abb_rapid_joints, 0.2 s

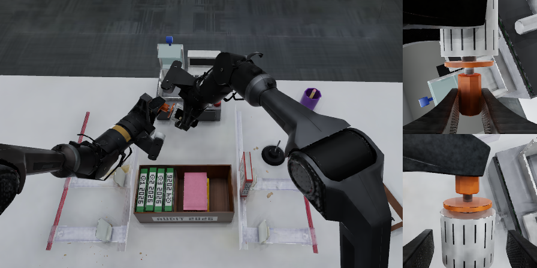R joints 26 127 -103 26 55 -59, 437 1 125, 13 40 -91, 95 -31 0, 65. L joints -23 113 -48 11 -47 94, 453 68 135, 83 -49 -25, -9 34 -94, 19. Camera 13 -38 692, 54 0 -84, 0 -100 0
T_ROB_R: MoveAbsJ [26.0,126.9,-103.4,26.3,54.8,-58.8], vmax, fine, tool0;
T_ROB_R: g_MoveTo 64.8;
T_ROB_L: MoveAbsJ [-22.6,112.6,-48.3,10.5,-47.3,93.6], vmax, fine, tool0;
T_ROB_L: g_MoveTo 19.0;

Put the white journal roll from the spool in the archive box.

T_ROB_R: MoveAbsJ [26.6,127.7,-103.6,27.2,53.1,-59.5], vmax, fine, tool0;
T_ROB_R: g_MoveTo 65.6;
T_ROB_L: g_MoveTo 5.1;
